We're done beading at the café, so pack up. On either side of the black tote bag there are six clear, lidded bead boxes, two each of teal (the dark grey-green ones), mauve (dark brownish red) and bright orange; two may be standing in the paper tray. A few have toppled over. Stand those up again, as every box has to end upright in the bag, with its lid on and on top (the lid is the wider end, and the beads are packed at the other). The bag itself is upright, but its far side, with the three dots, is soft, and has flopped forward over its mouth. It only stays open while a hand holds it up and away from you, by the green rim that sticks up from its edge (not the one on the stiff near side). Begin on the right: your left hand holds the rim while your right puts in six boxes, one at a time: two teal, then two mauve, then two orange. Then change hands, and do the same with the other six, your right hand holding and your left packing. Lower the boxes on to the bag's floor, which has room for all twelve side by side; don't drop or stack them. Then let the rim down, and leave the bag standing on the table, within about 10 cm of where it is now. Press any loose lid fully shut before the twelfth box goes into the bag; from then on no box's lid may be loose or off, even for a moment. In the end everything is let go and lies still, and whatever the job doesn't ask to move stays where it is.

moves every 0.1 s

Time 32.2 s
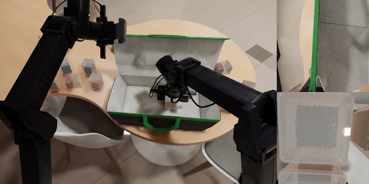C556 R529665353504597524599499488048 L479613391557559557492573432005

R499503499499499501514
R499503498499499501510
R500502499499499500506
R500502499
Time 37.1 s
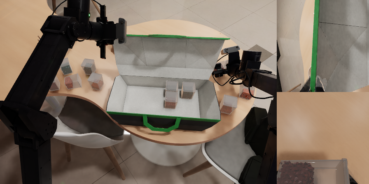C556 R594669401486560579598499518067 L479613391557559557492573432005

R504491501500505500490
R506479503500508500490
R513475508500517500490
R516471515502524501490
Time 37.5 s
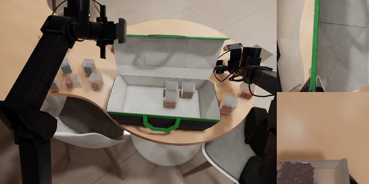C556 R597665403498562579600499504067 L479613391557559557492573432005

R520476518502530501490
R523483518501533501490
R527494515500535501490
R528500512499535501490
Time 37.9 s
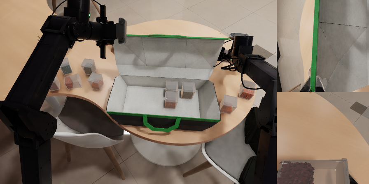C556 R605660411528560575594499465067 L479613391557559557492573432005

R532503506500535501490
R535506499500535501490
R533512495500531501490
R529517493500527500490
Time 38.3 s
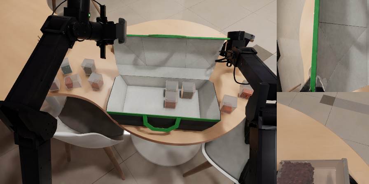C556 R615664413553561559574500433067 L479613391557559557492573432005

R520517494500518500490
R512515495500511499490
R506506498501505499490
R505498499501503498490
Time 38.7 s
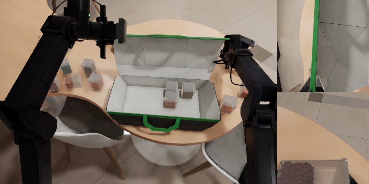C556 R618669412559562552566500425067 L479613391557559557492573432005

R504498499
R503498499
R503499499501502499519
R503499499501502499519
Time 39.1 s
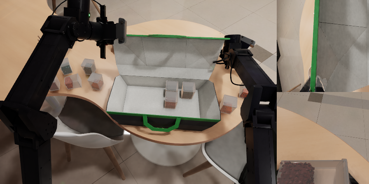C556 R618669412560561552566500425076 L479613391557559557492573432005

R500486496501501499516
R496473493500499499500
R493451493501491498500
R491436495503483497500
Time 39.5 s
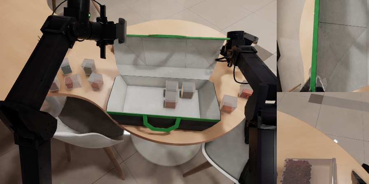C556 R616660409558561555569499428085 L479613391557559557492573432005

R492440501505474496494
R496450504505470495494
R502466502505468495494
R504475499505467496500
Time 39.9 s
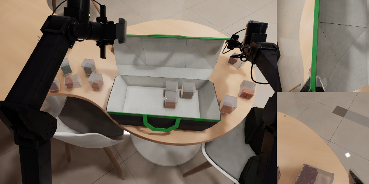C556 R616644409536556575590500456078 L479613391557559557492573432005

R507487495507466496500
R510497491508466496500
R508506491507466497500
R505509493507465497500
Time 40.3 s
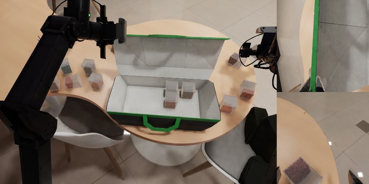C556 R623645405505549587600500494077 L479613391557559557492573432005

R501512495507465498500
R499521494506465499500
R498519494505467500500
R497516493504469501500
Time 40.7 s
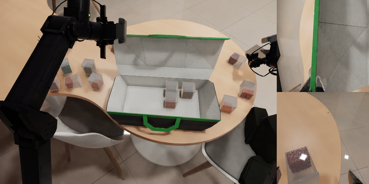C556 R626652404471543586595499532077 L479613391557559557492573432005

R495513494503474501500
R493511494502479502500
R493506495501487502500
R493501496501493502500
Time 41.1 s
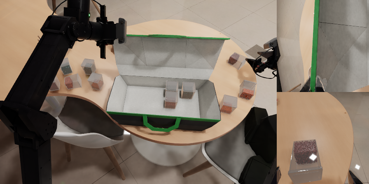C556 R626656403454541579586500550077 L479613391557559557492573432005

R495498497501496501500
R495497498
R496497498
R496498498
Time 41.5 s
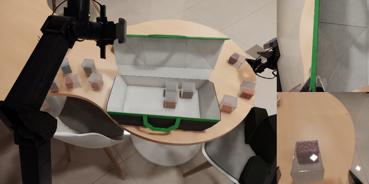C556 R625656402452540578585499552077 L479613391557559557492573432005

R497498499
hold
hold
hold
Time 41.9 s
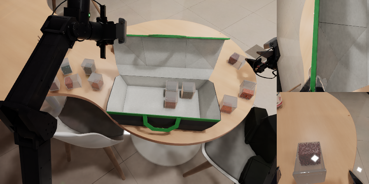C556 R624655402451539578585500553077 L479613391557559557492573432005

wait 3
R493502509505500503500
R486505518509499506500
R482511522512496507500
R477514522512493508500
